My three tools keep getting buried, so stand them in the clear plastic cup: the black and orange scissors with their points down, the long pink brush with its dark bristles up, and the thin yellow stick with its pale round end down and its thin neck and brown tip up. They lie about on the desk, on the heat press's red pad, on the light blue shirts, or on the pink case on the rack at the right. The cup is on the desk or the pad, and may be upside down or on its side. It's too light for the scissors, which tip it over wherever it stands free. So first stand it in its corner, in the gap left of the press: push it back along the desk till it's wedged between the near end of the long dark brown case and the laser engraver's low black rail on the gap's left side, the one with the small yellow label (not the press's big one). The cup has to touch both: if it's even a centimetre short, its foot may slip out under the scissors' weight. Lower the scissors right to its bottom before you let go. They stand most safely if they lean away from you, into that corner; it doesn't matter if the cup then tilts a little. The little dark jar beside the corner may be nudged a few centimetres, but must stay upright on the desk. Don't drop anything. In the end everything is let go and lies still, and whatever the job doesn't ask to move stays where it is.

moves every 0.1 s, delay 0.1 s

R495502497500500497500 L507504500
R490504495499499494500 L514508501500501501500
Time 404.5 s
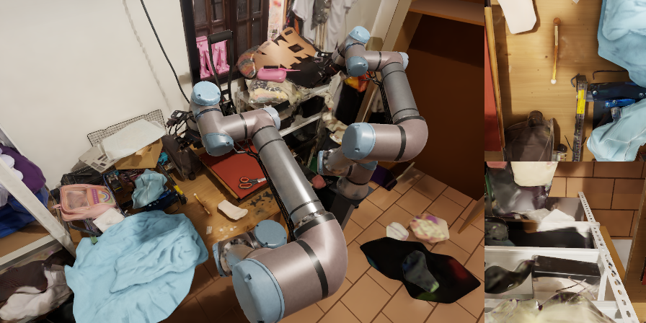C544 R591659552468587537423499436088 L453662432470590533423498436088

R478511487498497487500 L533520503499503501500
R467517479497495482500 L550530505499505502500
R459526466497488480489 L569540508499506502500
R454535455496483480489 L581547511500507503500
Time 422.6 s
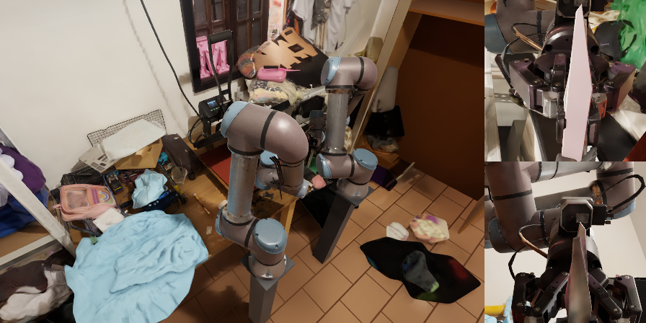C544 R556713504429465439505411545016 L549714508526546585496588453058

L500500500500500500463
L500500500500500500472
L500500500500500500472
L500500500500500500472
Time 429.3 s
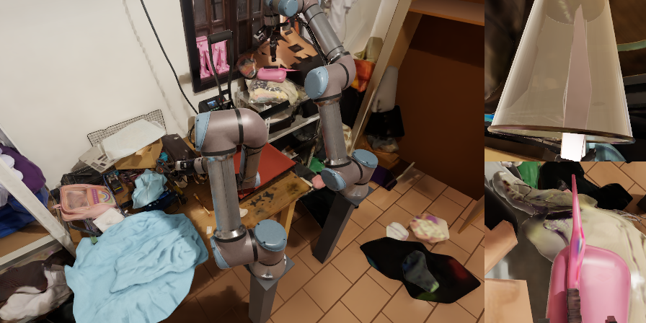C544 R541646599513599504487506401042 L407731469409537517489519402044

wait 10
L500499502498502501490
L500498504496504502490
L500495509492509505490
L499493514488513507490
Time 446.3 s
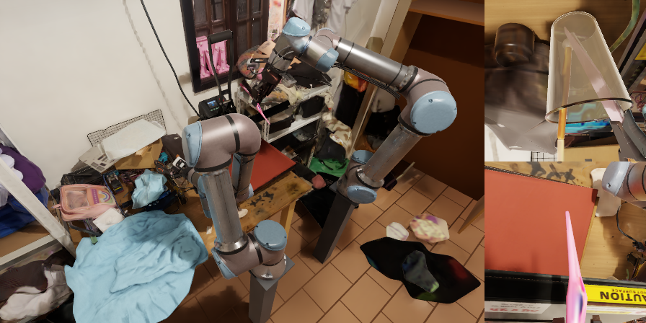C544 R513640476461592510437482425021 L425722469444540573420498440017

R497502494501500501490 L483465408488493488500
R494504487501501502490 L479466403487492487500
R485511470503501504490 L476468400486492486500
R478519455505502506490 L475468399486492486500
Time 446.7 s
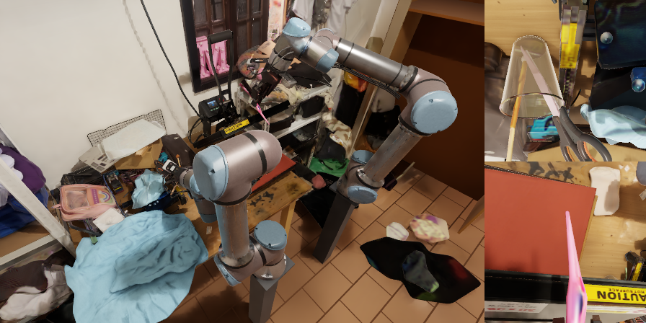C544 R512640474460591511437482425021 L422713448445552565424499435017

R468527439507502509490 L474468398486492486500
R462532428508503511490 L474469397486491485500
R456538423509503513490 L474469397486491485500
R452542421510504515490 L474469396486491485500
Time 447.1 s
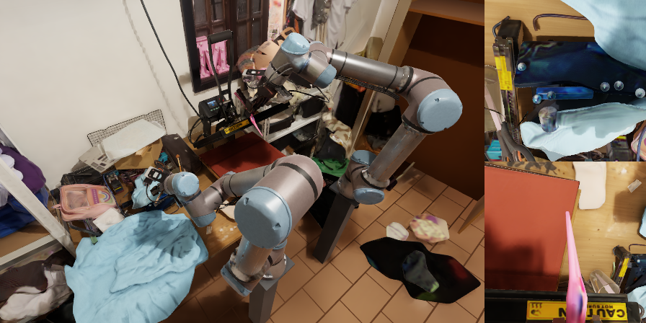C544 R505646461455588516437481425021 L415706424448566554428500430017

R447547425511505516490 L476471401487491486500
R444552430512506517490 L477472407488491487500
R439557443513507518490 L482477424490493489500
R435561454514507519490 L486481440492494492500
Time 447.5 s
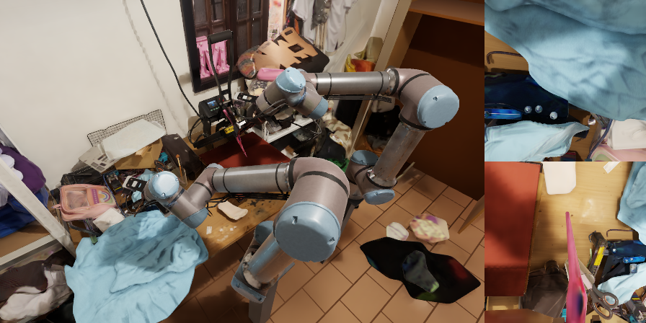C544 R492656444444579526436480426021 L409700400453577542434500425017

R431564473515507519490 L492487461495497495500
R429566488515508520490 L496492476497498497500
R427566506515508519490 L498495487
R427566520515508518490 L499498494
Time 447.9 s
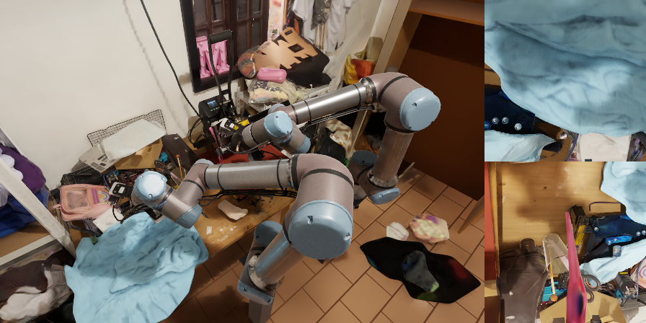C544 R475670435434565538436478427021 L406696389455582537437500423017

R427564535515507515490 L500498497
R428562545515507514490
R428557555515507512490
R429554561514507510490
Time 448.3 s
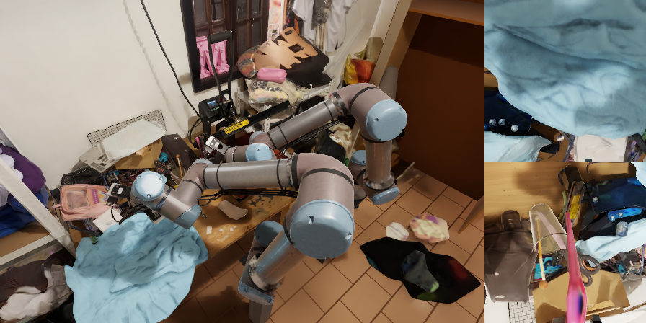C544 R457686442429550549434477428021 L406696388456582536437500422017

R429551565514508507490
R429548568514508505490
R432544567513508503490
R435540565513507501490
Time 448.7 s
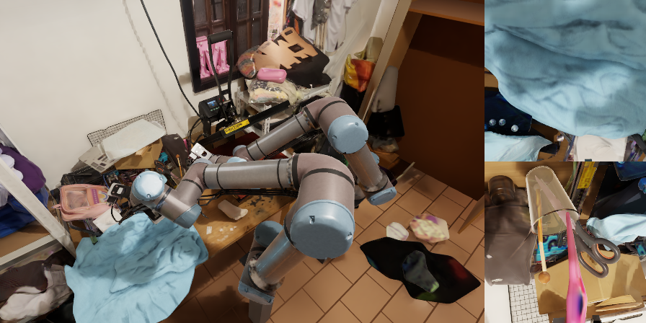C544 R439698456429539559432481430021 L406696387456582536437500422017

R447532553510506500490
R458525542508505499490
R473516528505503499490
R484510517503502499490
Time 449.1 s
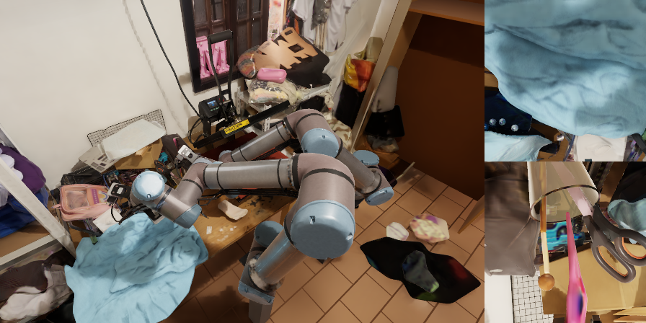C544 R425705469432532565428486432021 L406696387456582536437500422017

R492506510
R496504505
R498503503
R499502502
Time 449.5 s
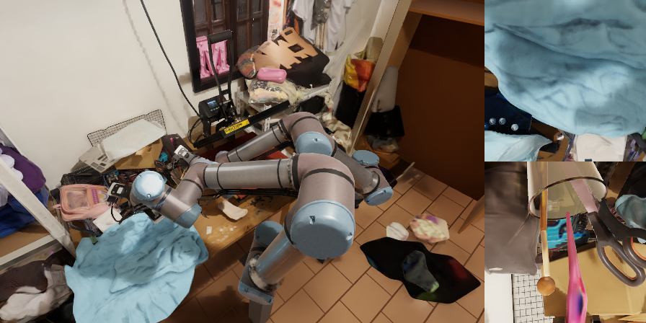C544 R422707472433532567427488432021 L406696388456582536437500422017

R500502501
hold
hold
hold
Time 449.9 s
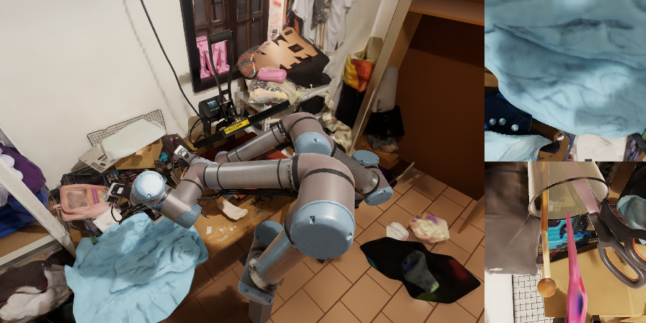C544 R422707473433532567427488433021 L406696388456582536437500422017

hold
R501503501500502500490
R501506503500505500490
R502515506500510501490
R502523508500515501490
R504534508500519502490
R505543509500521503490
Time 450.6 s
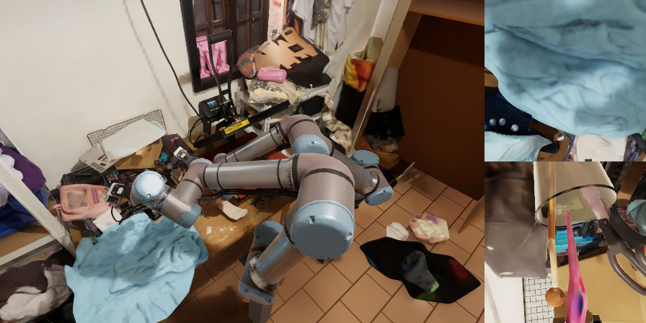C544 R423711474438532572422488438021 L406696388456582536437500422017

R506547507499521503490
R507548505499520503490
R506542503499517503490
R505536502499513502490
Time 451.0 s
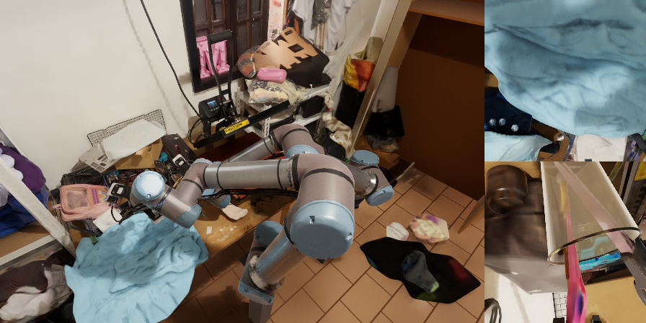C544 R424722476451531581413486453021 L406696388456582536437500422017

R503526501499509502490
R502518500499506501490
R501510499499504501514
R501505498499502501512
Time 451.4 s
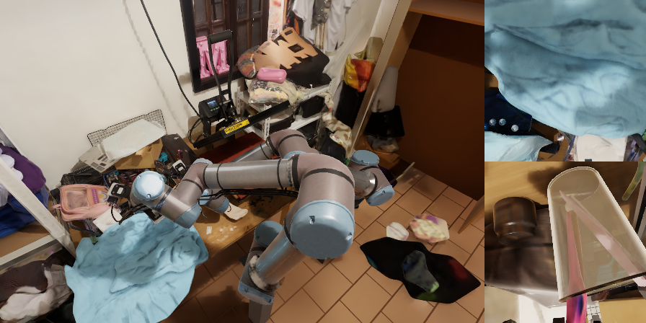C544 R425729477458531585409485461021 L406696388456582536437500422017

R500502498500501501512
R500501498500500501512
R502498494500500500510
R503495491
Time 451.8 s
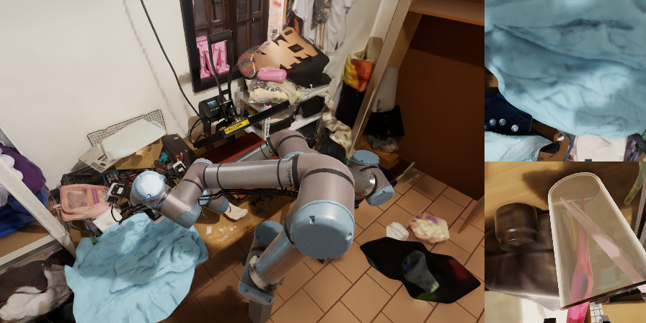C544 R425730477459531586409484462033 L406696388456582536437500422017

R508490481
R513484472
R518476460
R522472452
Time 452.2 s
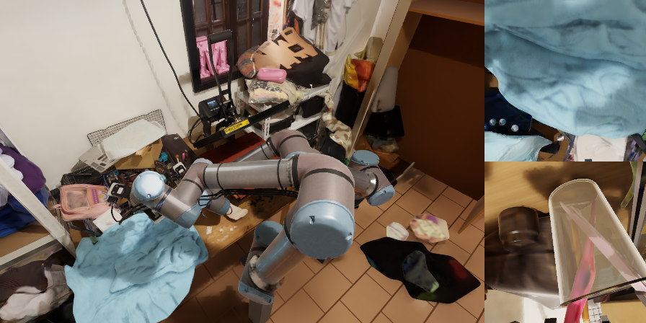C544 R427729473459531586409485462033 L406696388456582536437500422017

R523471450
R523471450
R519476459
R515480468
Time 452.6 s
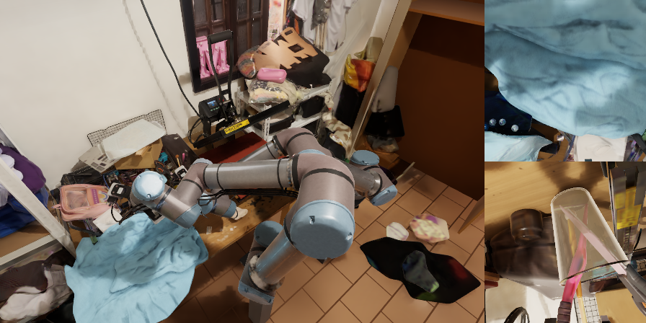C544 R432723462459531586409485462033 L406696388456582536437500422017

R510486479
R507490487
R504494493
R502495496
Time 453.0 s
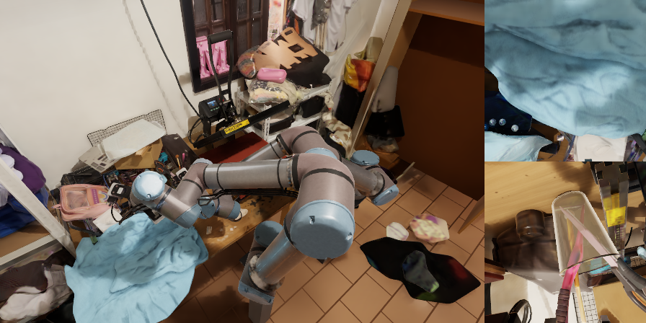C544 R435720456459531586409485462033 L406696388456582536437500422017

R501496498
R501497499
R501497499
hold
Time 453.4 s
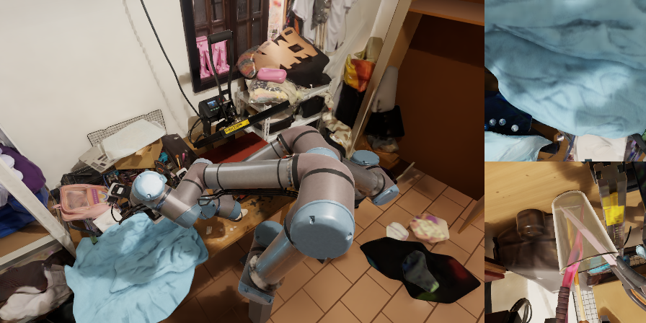C544 R436719455459531586409485462033 L406696388456582536437500422017

hold
hold
hold
hold
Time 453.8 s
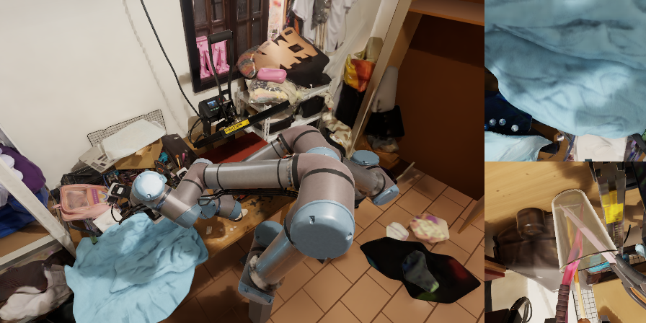C544 R436718455459531586409484462033 L406696388456582536437500422017

hold
hold
hold
hold
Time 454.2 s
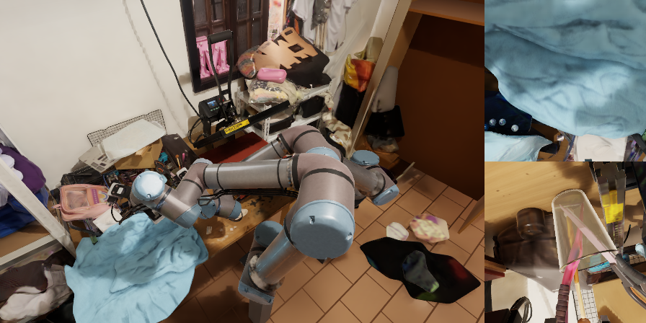C544 R436718455459531586409484462033 L406696388456582536437500422017

hold
hold
hold
hold
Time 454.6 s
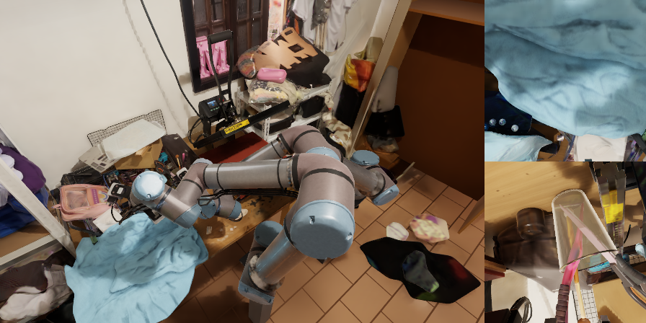C544 R436718455459531586409484462033 L406696388456582536437500422017

hold
hold
hold
hold
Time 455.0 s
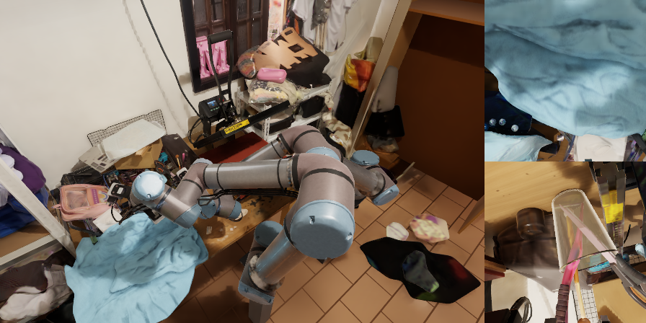C544 R436718455459531586409484462033 L406696388456582536437500422017

done
